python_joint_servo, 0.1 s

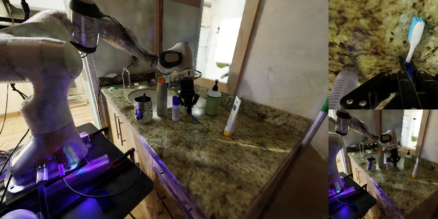R joints 56 66 -73 -116 48 121 77, 529 -184 15, -19 -35 -92, 88 -48 0, 10. Camera -18 -507 327, 66 61 -44, 68 -73 2
arm.servo_j([0.978, 1.154, -1.281, -2.018, 0.844, 2.116, 1.347])
arm.gripper.move(0.010)

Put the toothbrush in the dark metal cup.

arm.servo_j([0.980, 1.151, -1.285, -2.018, 0.840, 2.114, 1.348])
arm.gripper.move(0.000)
